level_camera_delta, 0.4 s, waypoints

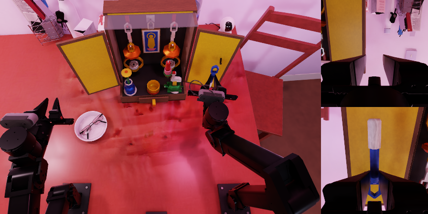R 206 626 418, 13 -4 99, -99 4 13, 14. L -333 580 288, -1 17 99, -100 3 -1, 30. Camera 861, 2 90 43, 100 -2 0

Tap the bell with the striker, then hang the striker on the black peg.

R517496507500507506486 L500500500500500500501
